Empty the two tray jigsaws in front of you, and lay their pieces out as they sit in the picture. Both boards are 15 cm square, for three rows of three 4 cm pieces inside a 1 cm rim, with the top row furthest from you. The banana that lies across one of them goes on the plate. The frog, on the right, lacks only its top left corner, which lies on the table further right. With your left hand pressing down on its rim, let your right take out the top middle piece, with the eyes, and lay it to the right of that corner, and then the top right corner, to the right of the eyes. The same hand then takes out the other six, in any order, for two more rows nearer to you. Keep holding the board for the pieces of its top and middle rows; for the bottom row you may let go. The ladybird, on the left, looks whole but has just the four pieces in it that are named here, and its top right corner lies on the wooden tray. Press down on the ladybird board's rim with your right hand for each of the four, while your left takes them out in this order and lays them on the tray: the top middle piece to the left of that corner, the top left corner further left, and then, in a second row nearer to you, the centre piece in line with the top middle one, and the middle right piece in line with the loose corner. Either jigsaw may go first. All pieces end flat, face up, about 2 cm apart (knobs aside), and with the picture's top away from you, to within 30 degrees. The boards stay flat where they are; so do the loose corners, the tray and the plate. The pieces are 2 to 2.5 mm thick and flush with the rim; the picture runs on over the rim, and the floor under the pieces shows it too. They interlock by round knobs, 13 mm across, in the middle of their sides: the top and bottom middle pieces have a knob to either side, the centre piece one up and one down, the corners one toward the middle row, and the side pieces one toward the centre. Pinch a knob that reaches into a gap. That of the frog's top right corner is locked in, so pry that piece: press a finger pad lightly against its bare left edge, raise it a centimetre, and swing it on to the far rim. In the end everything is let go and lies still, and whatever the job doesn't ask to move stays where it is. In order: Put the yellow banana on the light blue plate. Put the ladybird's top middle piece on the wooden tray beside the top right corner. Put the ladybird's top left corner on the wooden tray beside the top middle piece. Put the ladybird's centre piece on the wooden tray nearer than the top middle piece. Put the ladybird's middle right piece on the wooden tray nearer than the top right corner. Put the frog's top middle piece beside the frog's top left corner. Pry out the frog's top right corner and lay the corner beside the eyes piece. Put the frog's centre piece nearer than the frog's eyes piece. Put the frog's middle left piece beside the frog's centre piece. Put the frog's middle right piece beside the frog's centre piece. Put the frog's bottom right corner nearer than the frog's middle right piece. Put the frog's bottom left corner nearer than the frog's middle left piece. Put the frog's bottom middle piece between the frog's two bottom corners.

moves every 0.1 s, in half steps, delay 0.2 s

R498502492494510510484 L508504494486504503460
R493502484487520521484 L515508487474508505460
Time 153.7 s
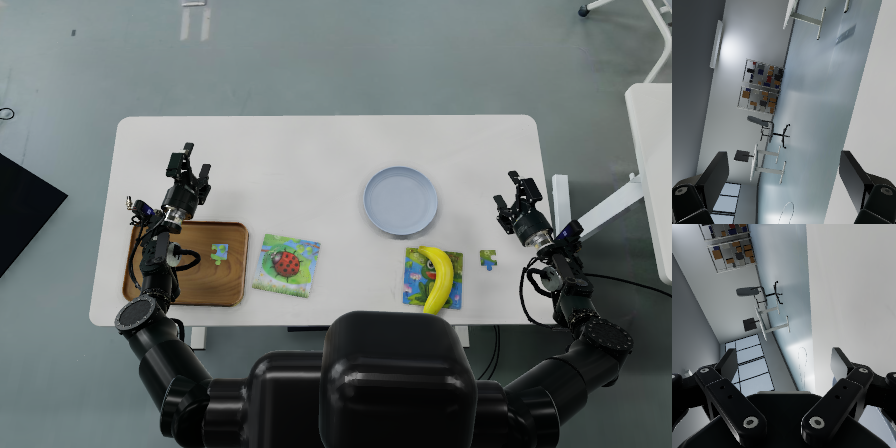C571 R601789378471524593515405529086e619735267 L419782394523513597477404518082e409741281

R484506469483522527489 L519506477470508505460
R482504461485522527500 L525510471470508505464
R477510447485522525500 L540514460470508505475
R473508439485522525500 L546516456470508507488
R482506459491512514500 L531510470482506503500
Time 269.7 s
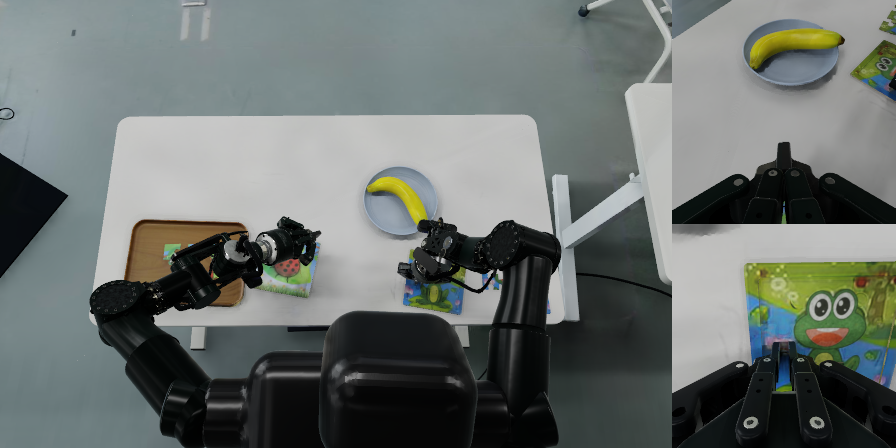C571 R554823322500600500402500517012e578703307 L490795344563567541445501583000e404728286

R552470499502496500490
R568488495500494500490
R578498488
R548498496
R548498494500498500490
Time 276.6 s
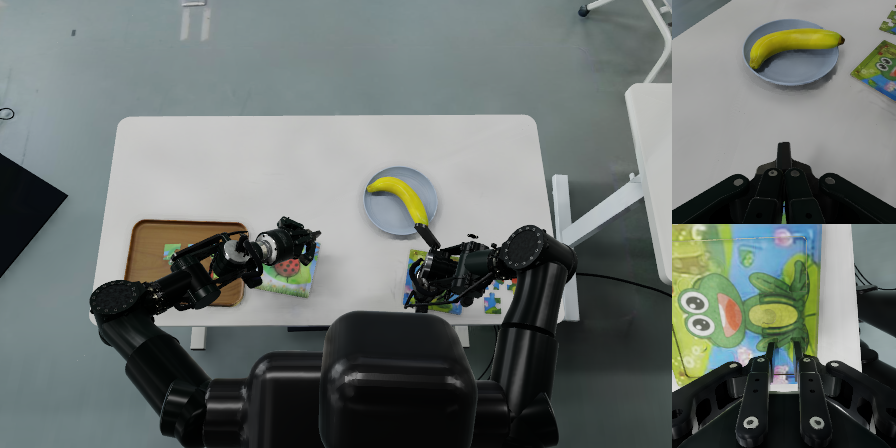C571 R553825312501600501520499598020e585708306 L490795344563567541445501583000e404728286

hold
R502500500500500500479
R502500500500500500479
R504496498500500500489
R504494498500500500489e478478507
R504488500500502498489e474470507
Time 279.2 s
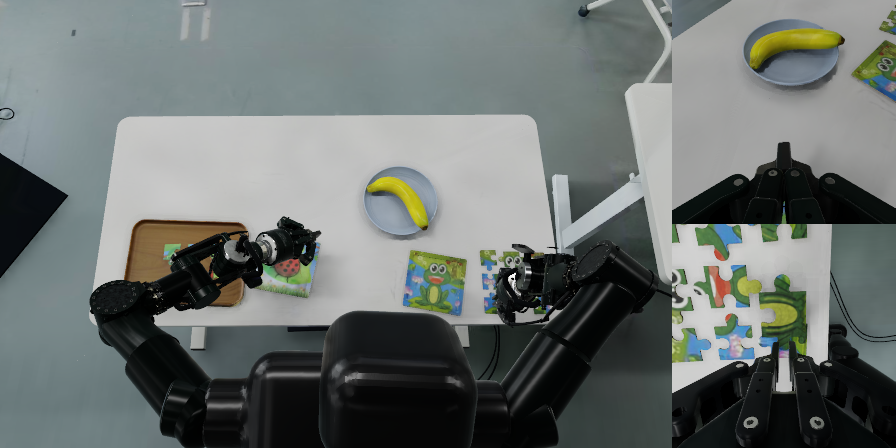C571 R602819306500600501503499600012e607694293 L490795344563567541445501583000e404728286

R524508493
R514510495
R506514496498498498490
R502516496
R498516498
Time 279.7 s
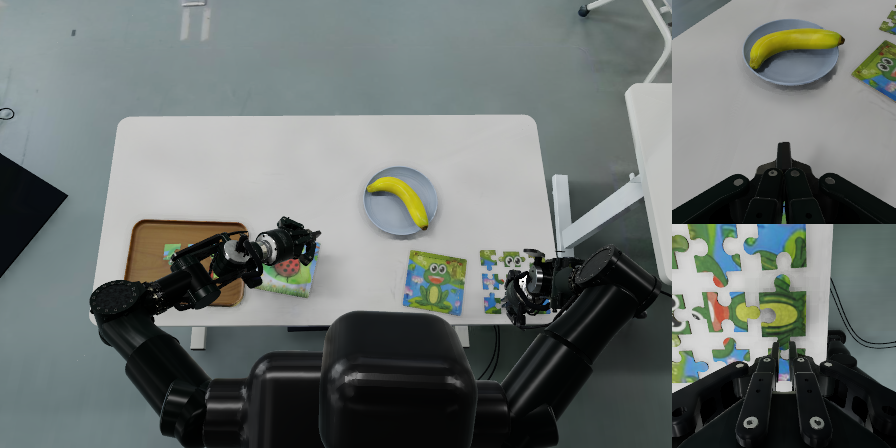C571 R606822305501600501502499600012e608696293 L490795344563567541445501583000e404728286

R500516500
R498510500
hold
hold
hold
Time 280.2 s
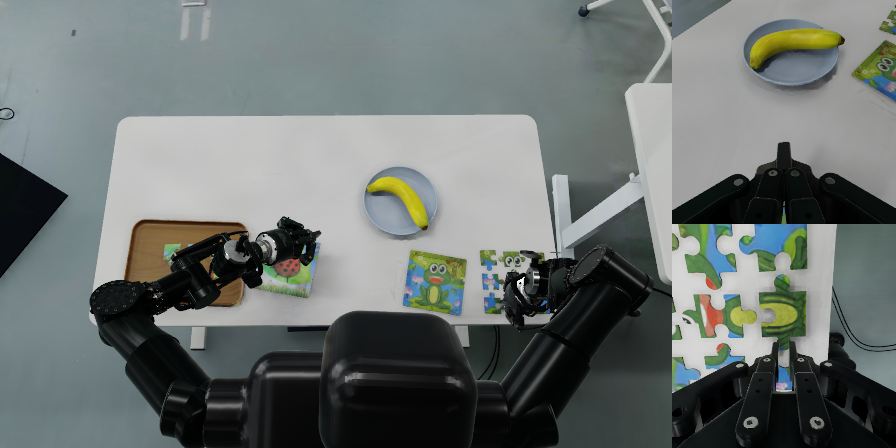C571 R606824305501600500501500600012e608698293 L490795344563567541445501583000e404728286

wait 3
R500498500500500502514 L488498507502490498520
R500496500500500502509 L475496513502482498520
R504488500500500500506 L453494518502482496516
R502480500 L439492525502484496500
R504482500 L443494525502486500500
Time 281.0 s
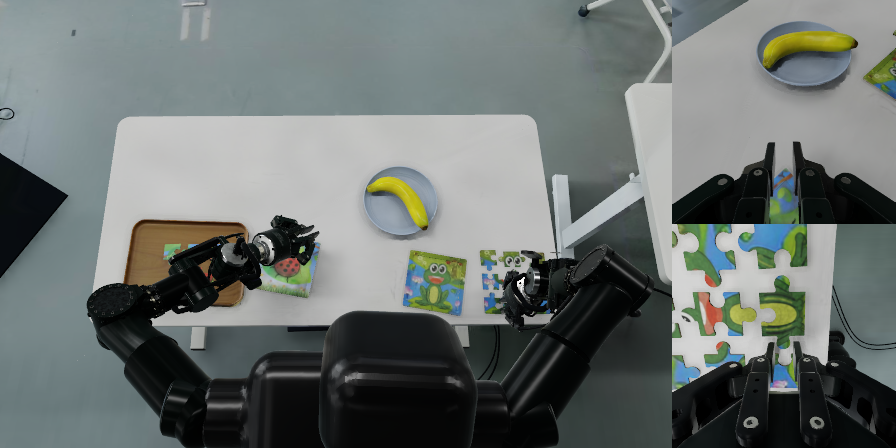C571 R606823305500600500501500600020e608697293 L484793348559565548436501577020e402727284

R506478502 L443494527502488500500
R508472502 L439492529502486498500
R510468502 L429492532502484498500
R516468505 L431492531502486498500
R522466507 L430492534502486500500
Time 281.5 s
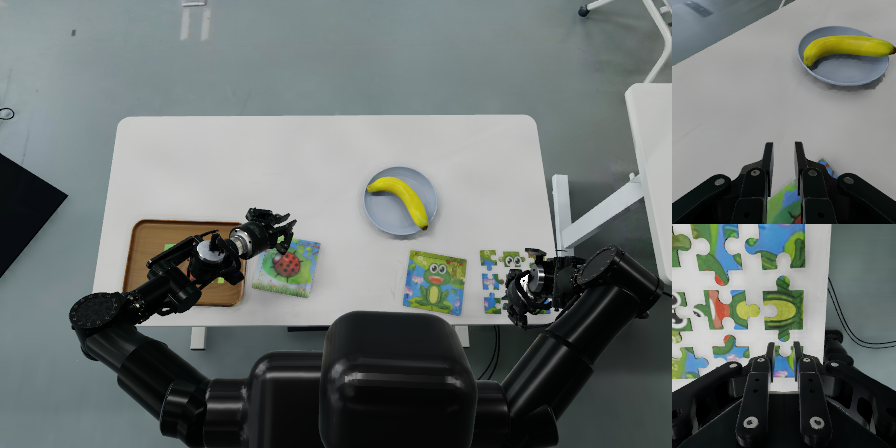C571 R606818305500600500501500600020e609692291 L470791354555563555429501570020e398724280

R524466509 L429490532502486500500
R531470511 L431490531504486498500
R535474512 L429492532504486498500
R537476514 L431492529502486500500
R537476512 L431490531502486500500
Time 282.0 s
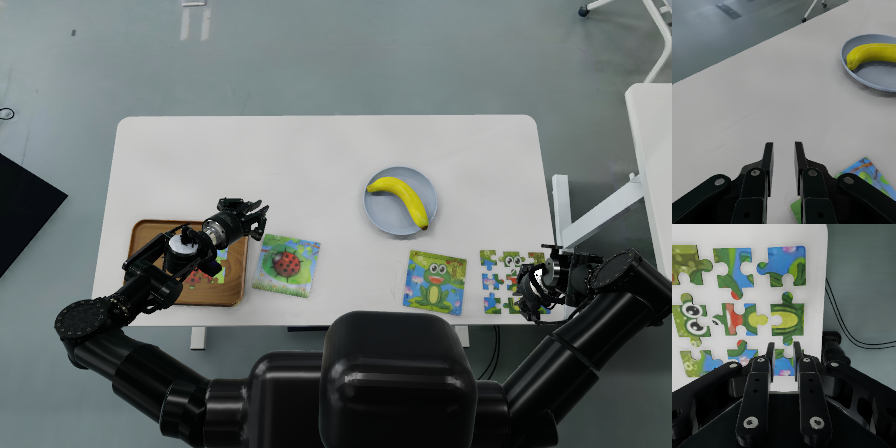C571 R613810307500600500501500600020e611687288 L452789363548561563420500560020e394721276

R535478512 L432490533502486498500
R535480510 L432490533502486498500
R530482509 L435490531502486498500
R528484507 L441488529504486498500
R522486507 L451490524504488500500
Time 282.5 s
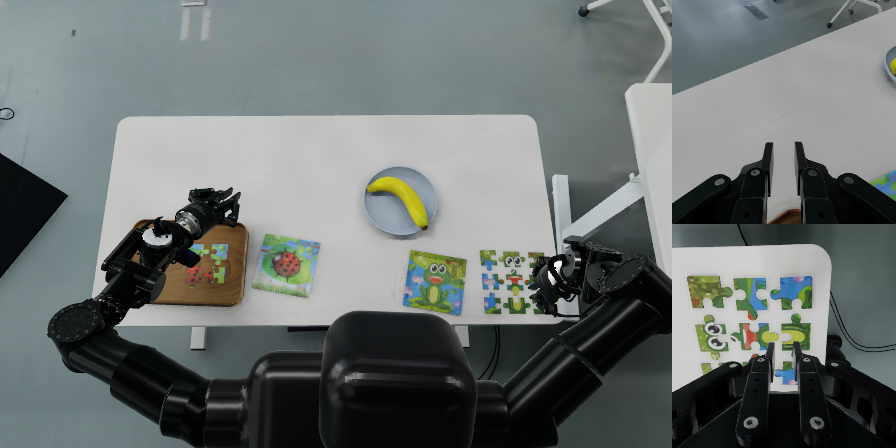C571 R620806310500600500501500600020e612685285 L437787370542559569414501551020e393720275

R518490505 L465494518502492500500
R514492503 L473496513502492498500
R514492501 L477494513502490498500
R514492501 L480498509502492498500
R512494501e490494506 L484500507500494498500
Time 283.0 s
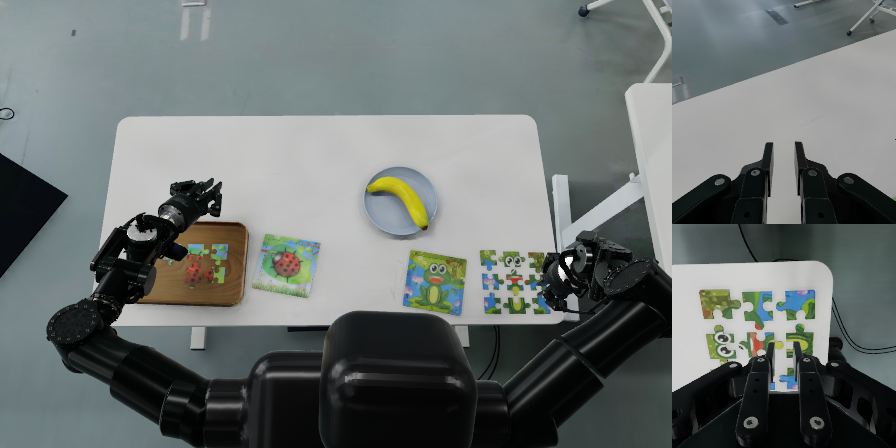C571 R624803311500600500501500600020e613684285 L427785375536557574410501543020e393720275

R510494502e488494509 L486500507500494500500
R508494504 L490498506
R508494504 L490498506502490498500
R510494502 L488496507504486496500
R510494502 L494500502502488498500
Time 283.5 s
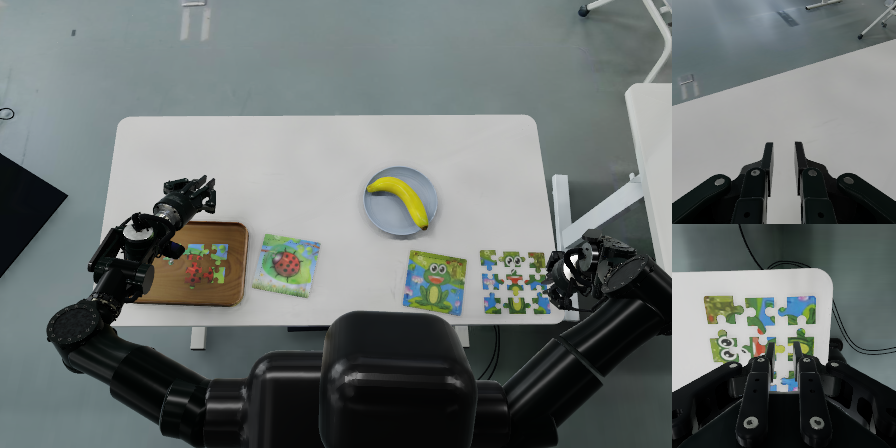C571 R625802312500600500501500600020e612684285 L423784377531556577407501537020e393720275

R508496500 L496502500
R504498500e492496506
Re492496506
hold
hold
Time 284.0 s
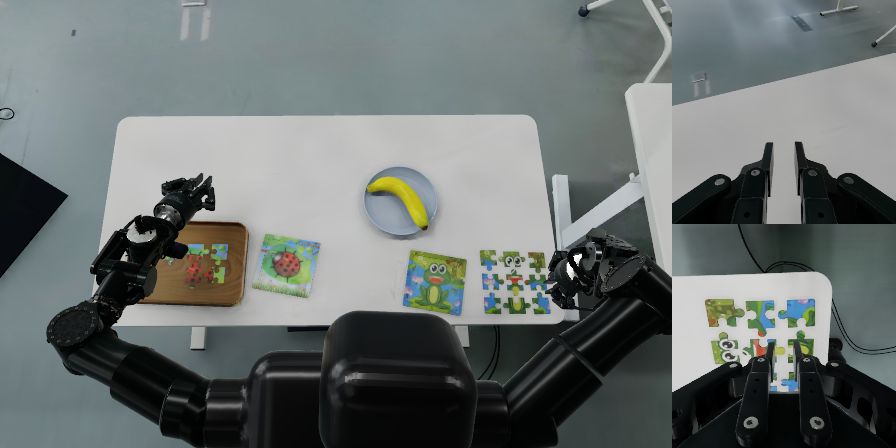C571 R626802312501600500501500600020e611683285 L422784377528555579405501532020e393720274

hold
hold
hold
hold
hold
hold
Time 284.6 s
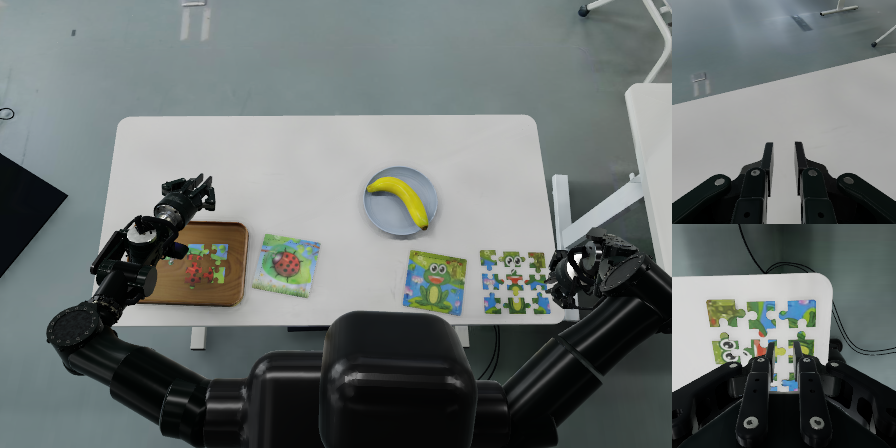C571 R626802312500600500501500600020e611683286 L422784377528555579405501532020e393720274

hold
hold
hold
hold
hold
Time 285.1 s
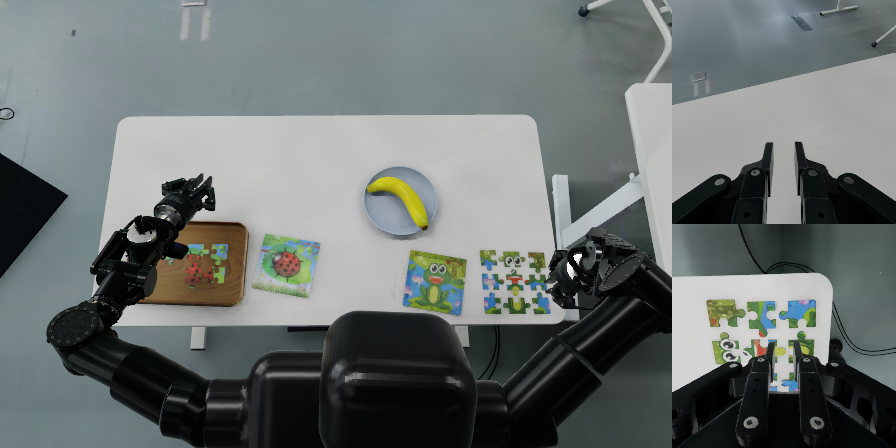C571 R626802312501600500501500600020e611683286 L422784377528555579405501532020e393720274

hold
hold
hold
hold
hold
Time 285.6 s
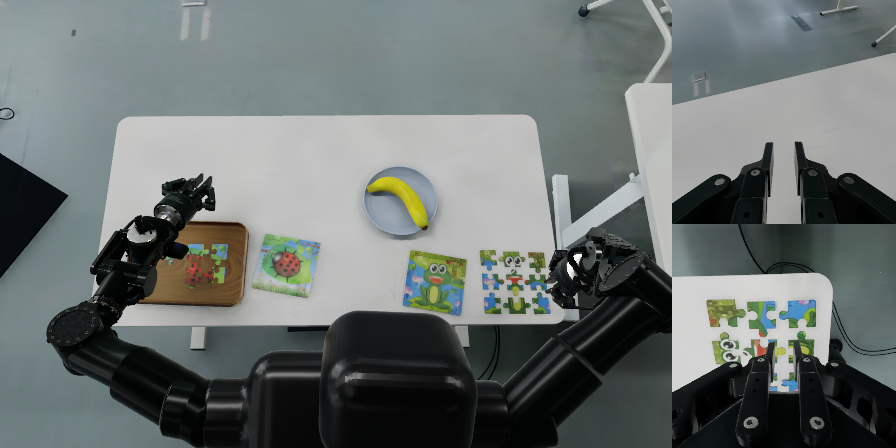C571 R626802312501600500501500600020e611683286 L422784377528555579405501532020e393720274

done
